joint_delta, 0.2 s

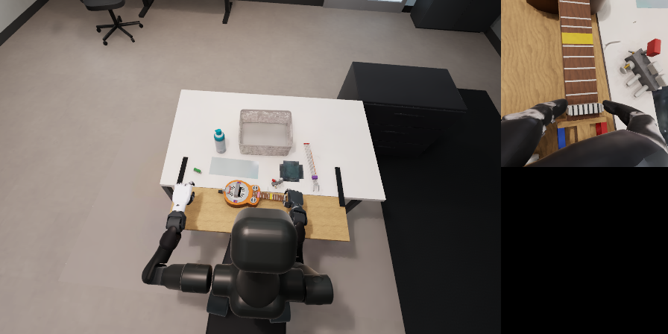R joints -22 3 -5 -18 -87 8 56, 468 -132 70, 28 45 -85, 96 -14 25, 33, tips -17 91 168, -16 148 178, -33 104 137, -39 104 115, -53 104 115. L joints -6 46 -1 -31 46 25 -21, 419 338 178, 51 -43 -75, 82 -2 57, 31, tips 42 107 148, 42 164 146, 50 116 106, 63 116 91, 86 113 82. Camera -88 29 1286, 52 3 -86, 8 -100 2

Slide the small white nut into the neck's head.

R503501501499501499493523t500500500i500503500 L500500500500500500500504i500500500l500500500
